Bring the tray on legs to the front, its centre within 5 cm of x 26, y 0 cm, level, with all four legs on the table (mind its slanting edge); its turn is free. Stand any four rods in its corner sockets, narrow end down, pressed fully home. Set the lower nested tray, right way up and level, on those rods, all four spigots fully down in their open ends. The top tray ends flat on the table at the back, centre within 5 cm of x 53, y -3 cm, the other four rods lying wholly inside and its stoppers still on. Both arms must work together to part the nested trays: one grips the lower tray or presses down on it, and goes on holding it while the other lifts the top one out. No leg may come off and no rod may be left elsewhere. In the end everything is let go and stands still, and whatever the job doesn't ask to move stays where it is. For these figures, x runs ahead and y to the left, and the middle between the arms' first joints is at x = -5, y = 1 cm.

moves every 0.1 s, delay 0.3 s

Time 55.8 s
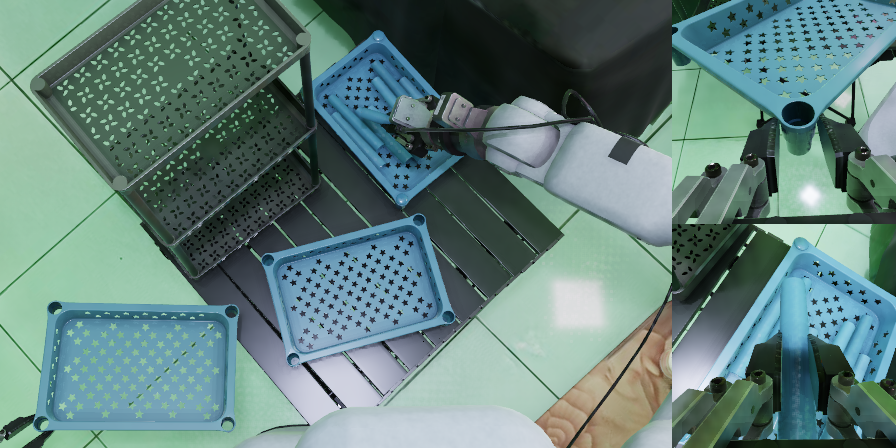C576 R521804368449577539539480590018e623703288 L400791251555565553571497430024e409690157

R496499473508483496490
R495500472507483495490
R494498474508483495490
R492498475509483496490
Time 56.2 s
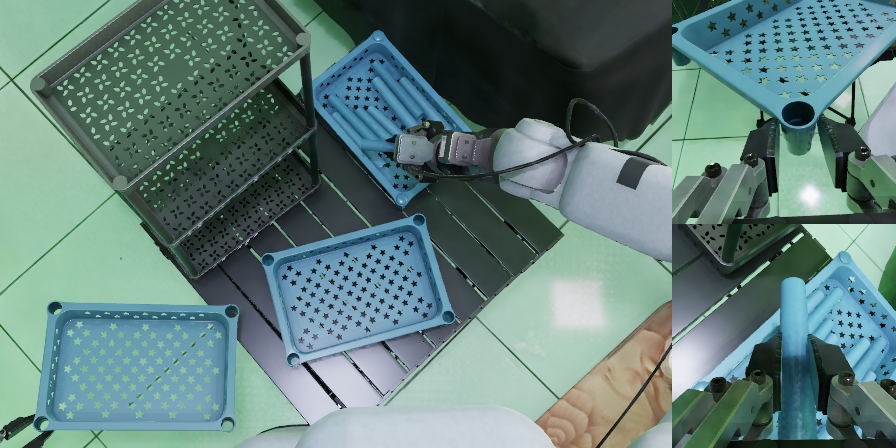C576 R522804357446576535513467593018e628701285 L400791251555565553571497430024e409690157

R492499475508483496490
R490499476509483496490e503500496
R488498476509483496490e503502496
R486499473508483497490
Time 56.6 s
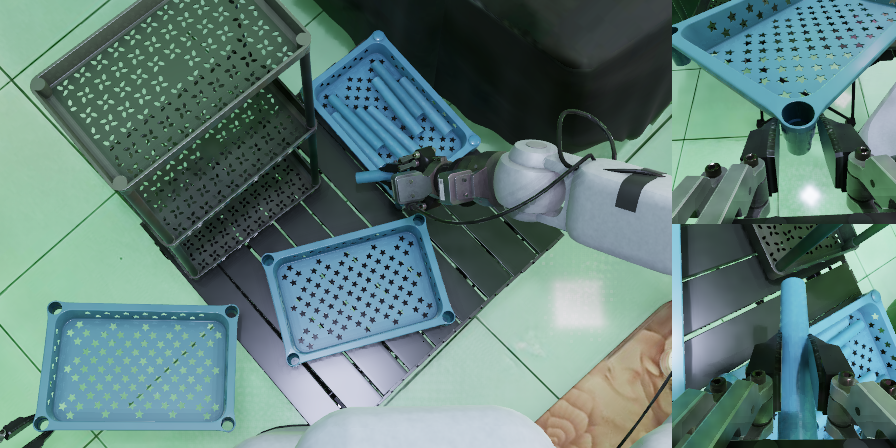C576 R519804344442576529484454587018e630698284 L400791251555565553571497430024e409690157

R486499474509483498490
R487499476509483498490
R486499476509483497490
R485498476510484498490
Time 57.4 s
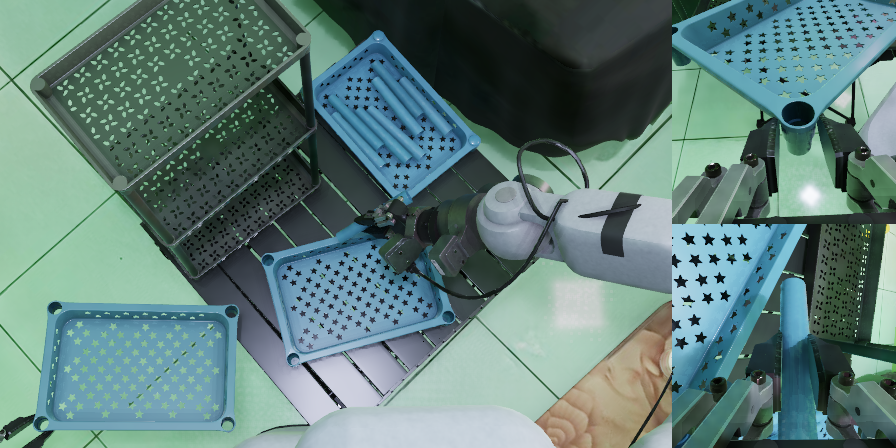C576 R510805323436575520442437552018e629696285 L400791251555565553571497430024e409690157

R486499474510484499490
R485500473510484499490
R485499474510484499490
R485498475511484500490
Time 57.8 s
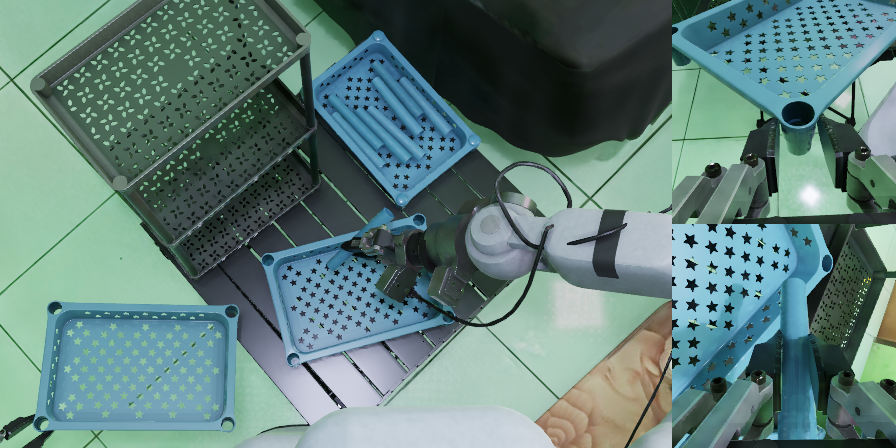C576 R505804313434573515431432525018e628697286 L400791251555565553571497430024e409690157

R485498475511483500490
R486499474510483500490
R486498476511484500490e495505503
R487499475511484500490e495507503
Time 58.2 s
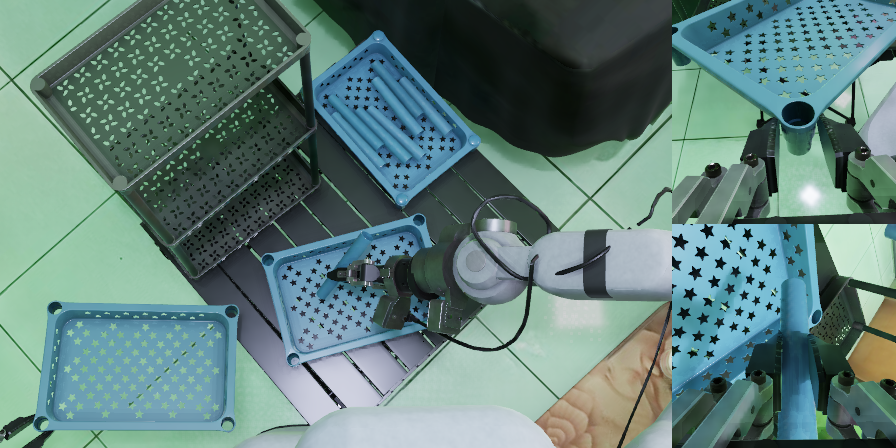C576 R500805303431572510428431497018e625697289 L400791251555565553571497430024e409690157

R486500472510484500490
R486502473511484501490
R486503474511484501490
R488504475509486501490
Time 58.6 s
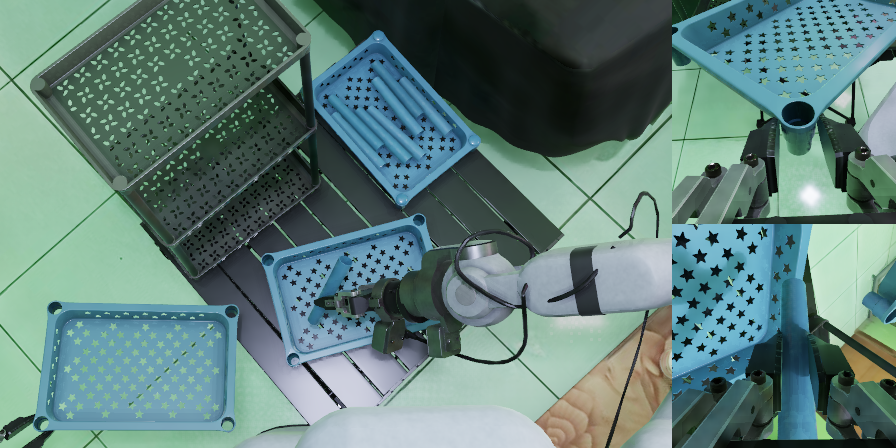C576 R495804294429571506431434471018e623698291 L400791251555565553571497430024e409690157

R490503479508488501490
R493503482507490501490
R495502490504495500490e497506500
R496502491502496500490e498506499
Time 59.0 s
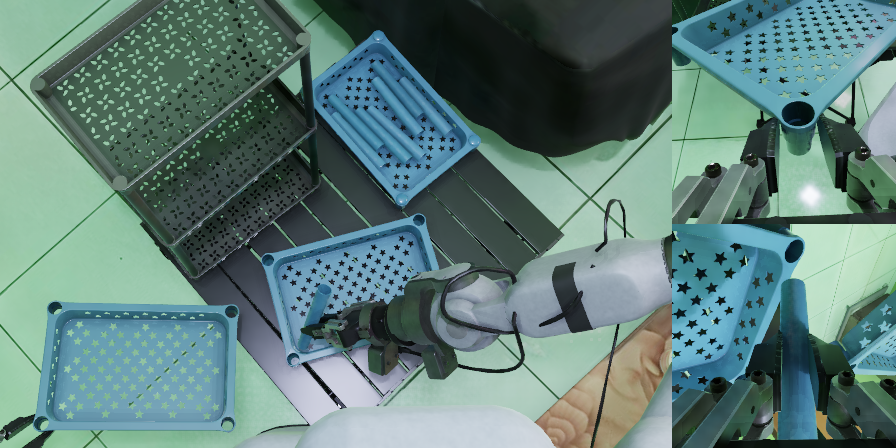C576 R490806283427569501443440444018e617700294 L400791251555565553571497430024e409690157

R495501492503495501490
R496501492503495501490
R497502493503496501490
R497502494503497500490
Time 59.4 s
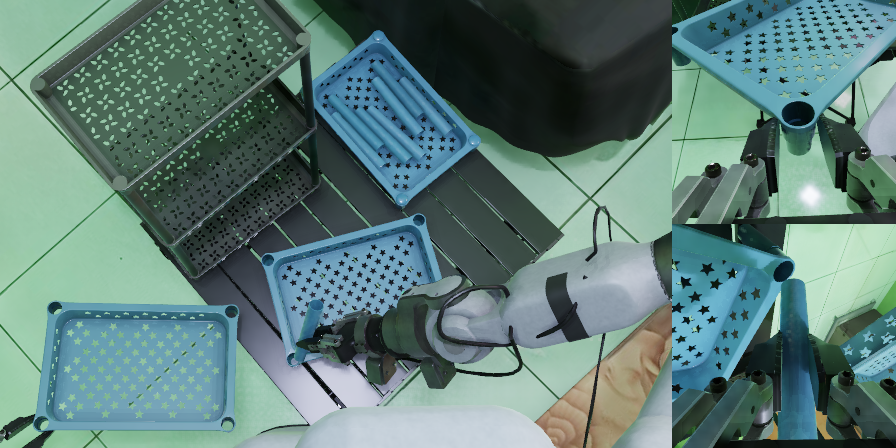C576 R488807279427568499448444436018e616702295 L400791251555565553571497430024e409690157

R497502494502497500490
R497501494502496501490
R497501494502496501490
R499502497515486500490
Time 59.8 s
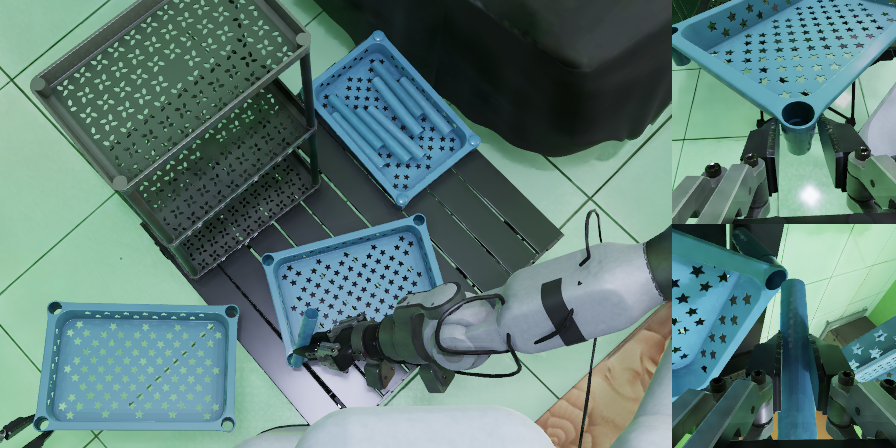C576 R487807276427568498452447430018e613702296 L400791251555565553571497430024e409690157

R499501499528475500490
R501500500518484499490
R501500500504496499490
hold
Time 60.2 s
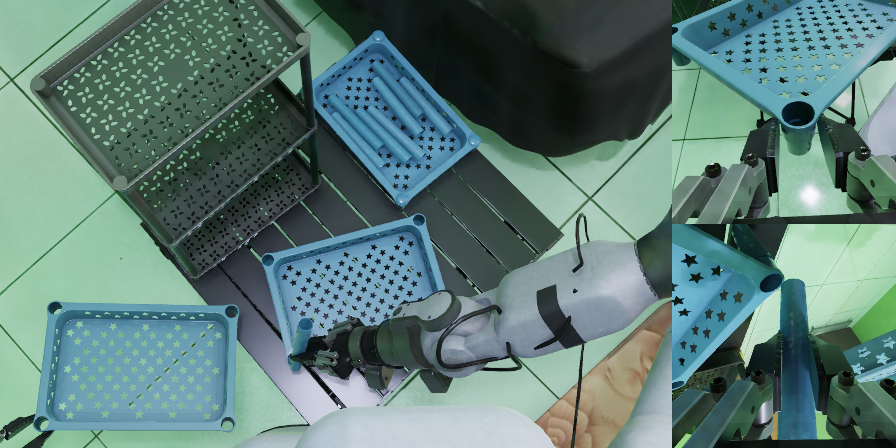C576 R486808275426567497462454420018e611702298 L400791251555565553571497430024e409690157

Re503502498
Re504502497
hold
hold
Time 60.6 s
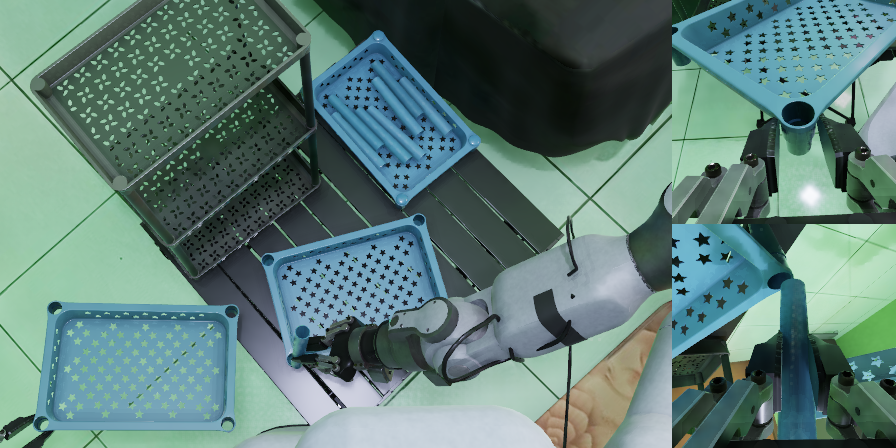C576 R486808274427568497474468409018e608700300 L400791251555565553571497430024e409690157

hold
R500502500
R499504501
R498505502
R497505502
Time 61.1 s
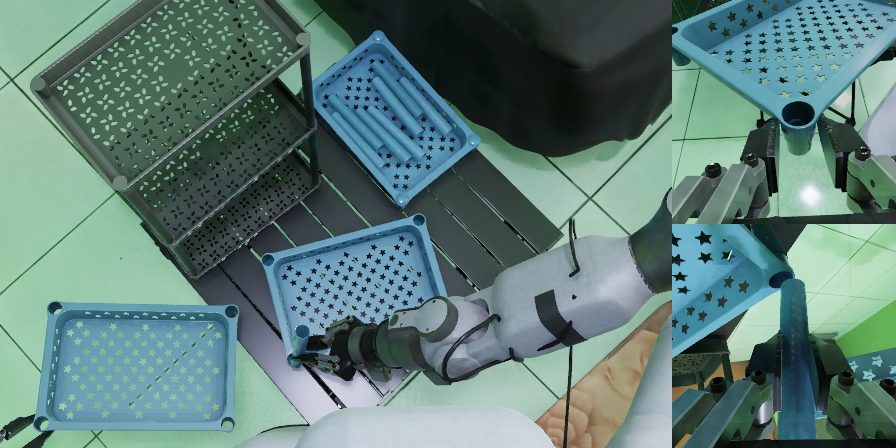C576 R486808275426568497474468409018e609700300 L400791251555565553571497430024e409690157

R497504502499500501490
R498504503
R498504504
R497504503
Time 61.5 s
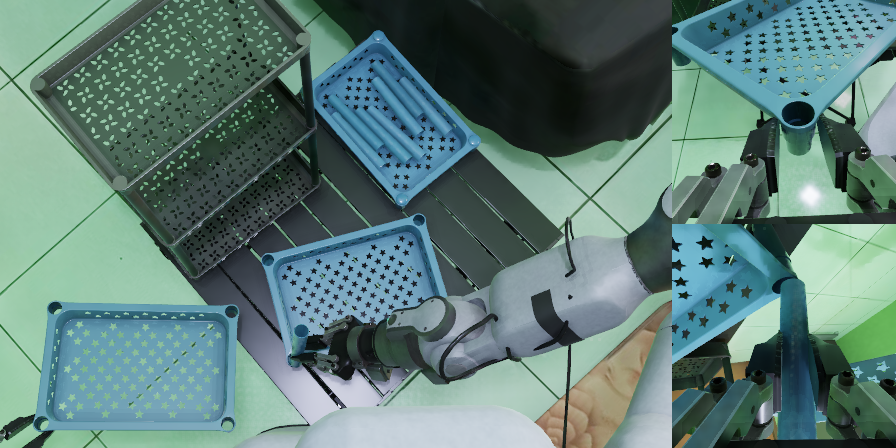C576 R486810275426568497474467409018e608701300 L400791251555565553571497430024e409690157

R497504502502500499490
R498504502504500498490
R498503499507500498490
R498502496509500497490
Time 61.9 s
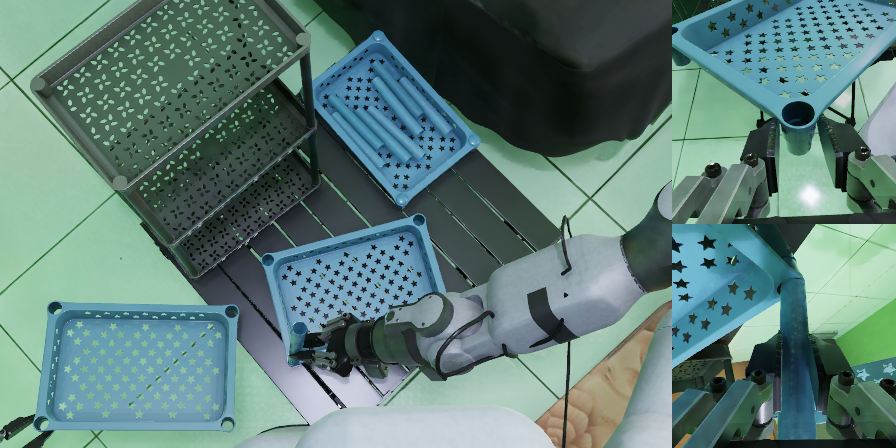C576 R485811276426567497474467409018e607703300 L400791251555565553571497430024e409690157

R498501492509499497490
R497500491509499497490
R498502491509500497490
R498503490509499497490
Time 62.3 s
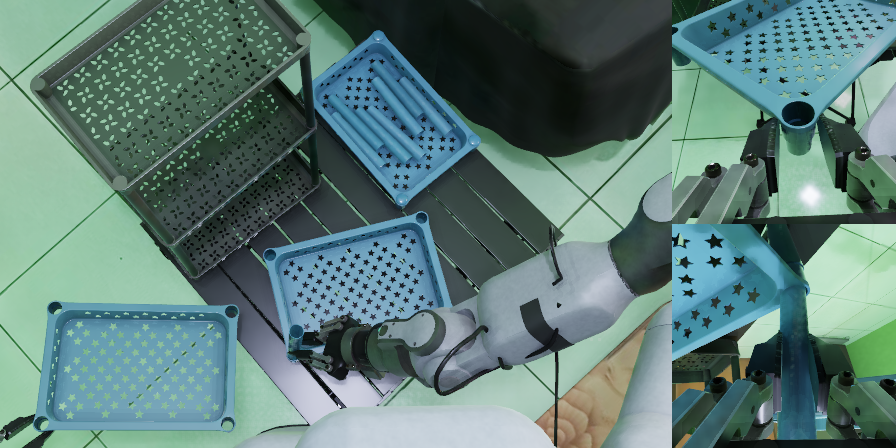C576 R484813277429570506472479406018e604705301 L400791251555565553571497430024e409690157

R499504490509499496490
R499504492505500498490
R500505494e501508496
R502505498
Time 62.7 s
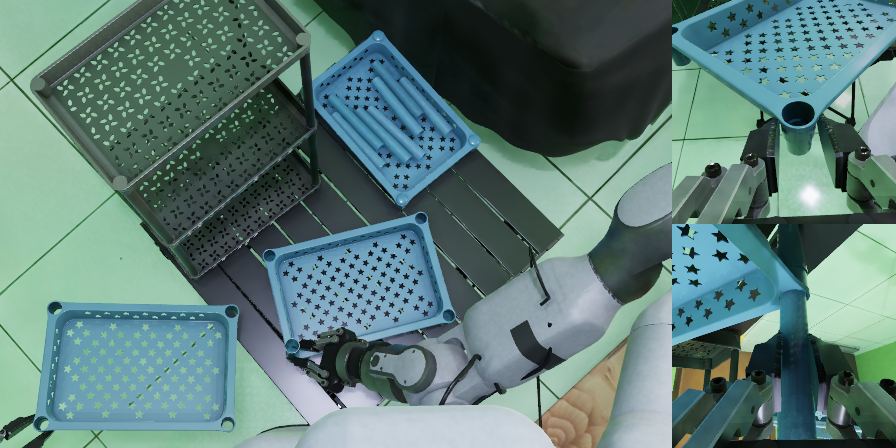C576 R484814276432571516472495404018e599709302 L400791251555565553571497430024e409690157

R504506498
R504505499
R504505499
R505506499
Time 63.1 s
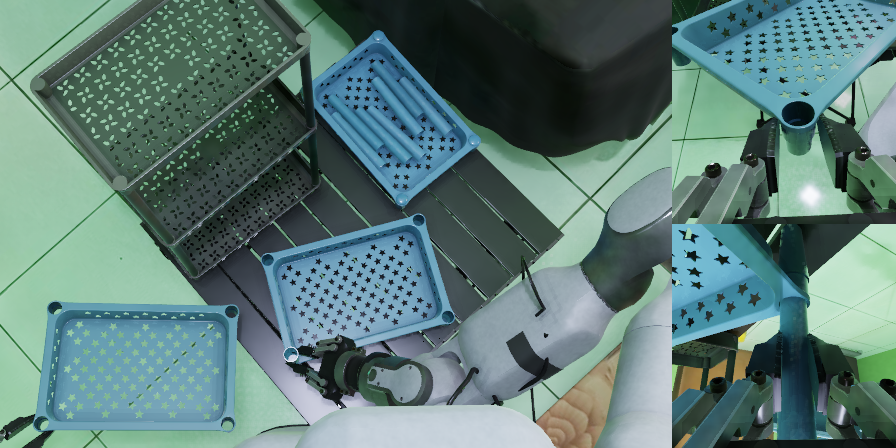C576 R484815274432571518472498404018e598712301 L400791251555565553571497430024e409690157

R507508498
R508509498
R509510497
R511512497
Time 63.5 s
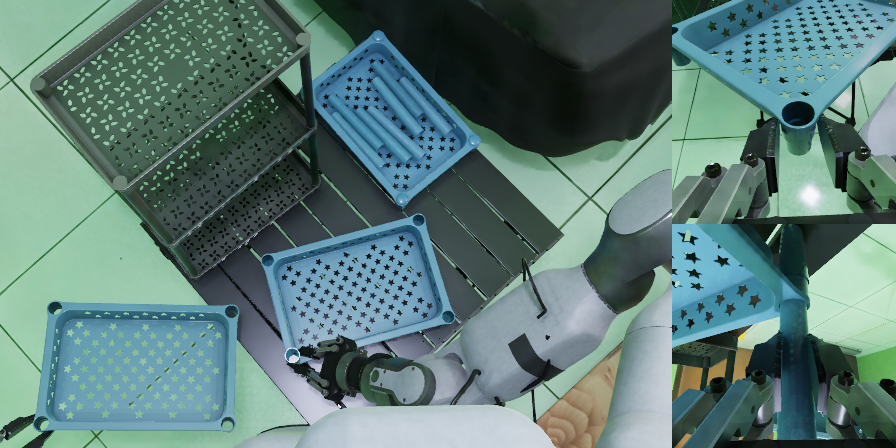C576 R484815274431570518472498404018e599712301 L400791251555565553571497430024e409690157

R512513496
R500500500500500500490
hold
hold
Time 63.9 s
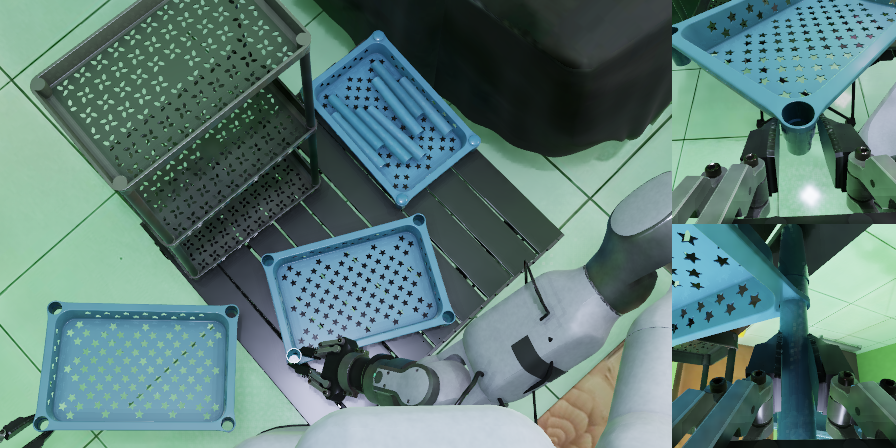C576 R484815274430569519472498404018e599713300 L400791251555565553571497430024e409690157

R501502500
R501502500
R502502500500500500520
R502502500500500500520
R502502500500500499517
